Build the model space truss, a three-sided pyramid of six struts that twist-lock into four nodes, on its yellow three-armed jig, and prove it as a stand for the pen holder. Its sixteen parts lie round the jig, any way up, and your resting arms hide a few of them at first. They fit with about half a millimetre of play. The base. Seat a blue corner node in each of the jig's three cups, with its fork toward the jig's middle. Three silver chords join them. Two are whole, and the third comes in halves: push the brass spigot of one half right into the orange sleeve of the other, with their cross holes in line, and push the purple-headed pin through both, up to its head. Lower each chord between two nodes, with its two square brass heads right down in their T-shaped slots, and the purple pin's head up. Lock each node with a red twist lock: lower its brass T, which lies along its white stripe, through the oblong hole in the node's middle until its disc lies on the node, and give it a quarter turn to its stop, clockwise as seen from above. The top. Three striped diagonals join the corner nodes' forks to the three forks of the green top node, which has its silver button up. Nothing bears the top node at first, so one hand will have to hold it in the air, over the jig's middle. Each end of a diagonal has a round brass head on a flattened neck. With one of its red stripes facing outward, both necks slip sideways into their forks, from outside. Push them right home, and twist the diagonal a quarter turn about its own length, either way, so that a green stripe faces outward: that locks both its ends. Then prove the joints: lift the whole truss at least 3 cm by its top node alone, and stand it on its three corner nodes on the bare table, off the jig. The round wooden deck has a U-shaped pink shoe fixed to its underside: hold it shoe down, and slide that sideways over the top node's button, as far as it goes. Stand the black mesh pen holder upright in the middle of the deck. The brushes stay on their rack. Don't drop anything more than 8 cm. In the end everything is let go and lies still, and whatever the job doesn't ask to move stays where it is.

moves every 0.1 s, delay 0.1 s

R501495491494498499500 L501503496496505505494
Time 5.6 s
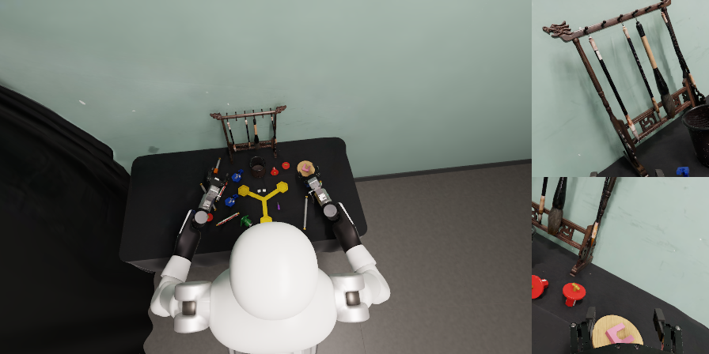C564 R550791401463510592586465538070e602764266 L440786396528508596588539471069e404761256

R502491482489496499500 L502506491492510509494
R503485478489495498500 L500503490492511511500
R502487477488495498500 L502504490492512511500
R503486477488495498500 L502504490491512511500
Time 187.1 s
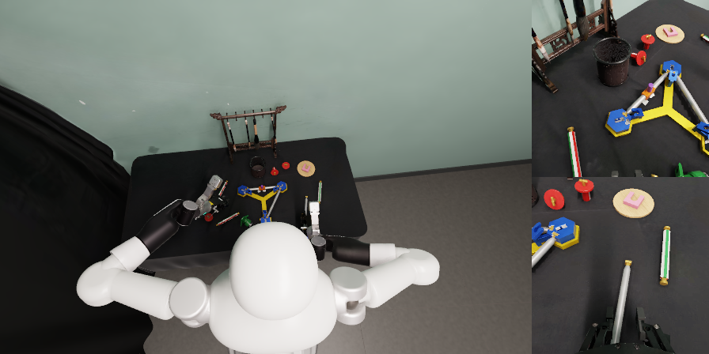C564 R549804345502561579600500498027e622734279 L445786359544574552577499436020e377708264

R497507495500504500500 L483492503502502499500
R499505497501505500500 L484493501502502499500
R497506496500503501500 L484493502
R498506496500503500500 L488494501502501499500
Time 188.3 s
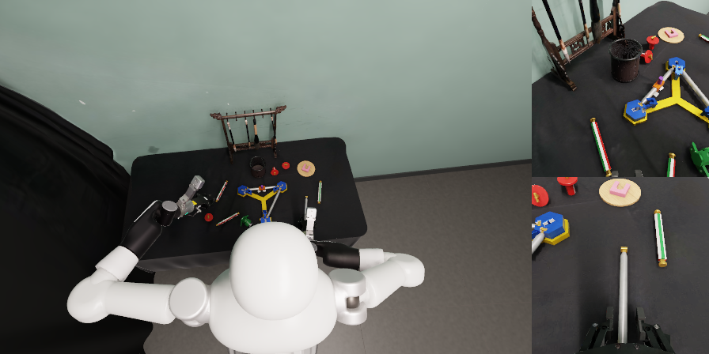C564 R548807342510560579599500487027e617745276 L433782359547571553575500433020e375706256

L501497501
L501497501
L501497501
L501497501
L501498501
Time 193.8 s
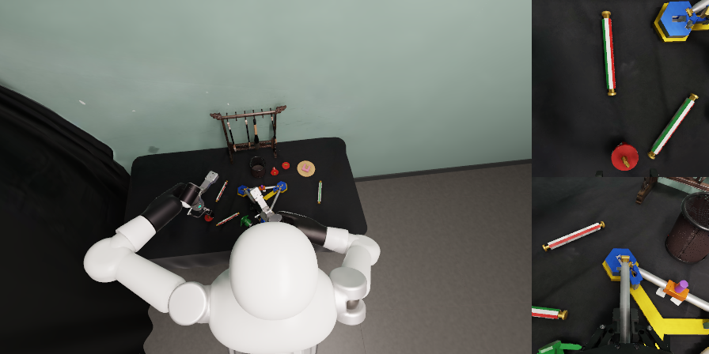C564 R481803361454560566582500557012e588757296 L425797343503600503591499458057e384700282

R498508500 L497500499498500502500
R499508501 L498501499498499502500
R499508500 L497502498
R500508499 L498502498498499501500e506488507
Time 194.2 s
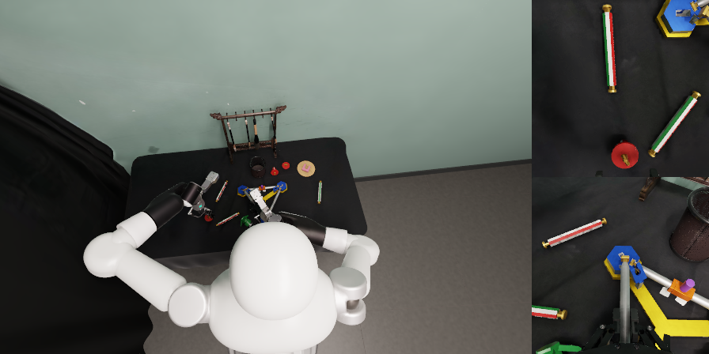C564 R481806361454560565582500558012e587758296 L425797343501600502591500459057e386696284

R499505500 L498502498e506489506
R499502500 L497500501
hold
hold
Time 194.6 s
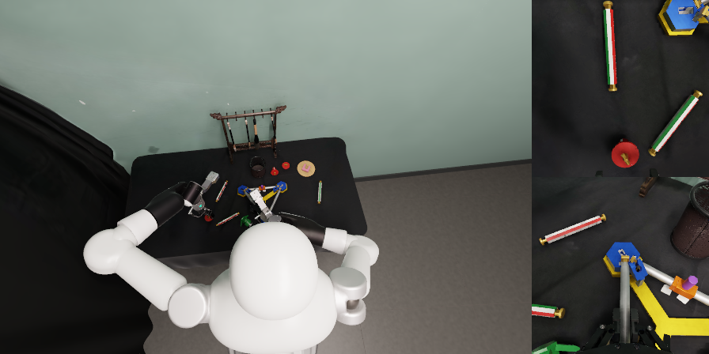C564 R481807361454560565582499558012e587758295 L424798343500600500592500460057e387694286

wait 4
R499502500501499499490
R499505499
R500505500
R500504500
R500504500
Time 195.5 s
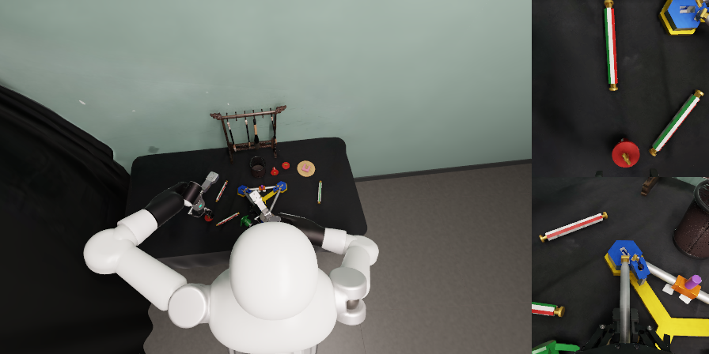C564 R481809361454560566581498558012e587758295 L424798343500600500592500460057e387694286

R500504499
R500504500
R500503500
R500502499
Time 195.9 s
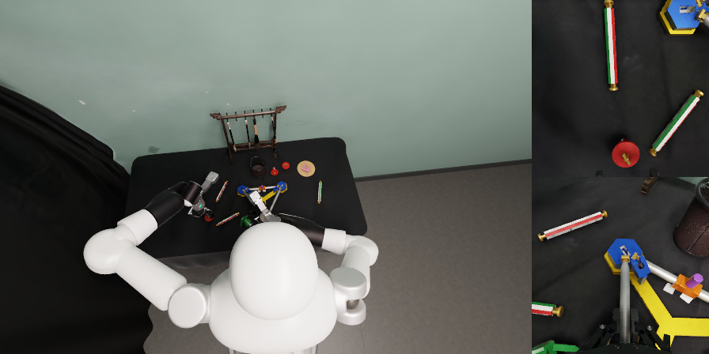C564 R480810361454560566581498558012e587759295 L424798343500600500592500460057e387694286

R501502499
R501502499
hold
hold
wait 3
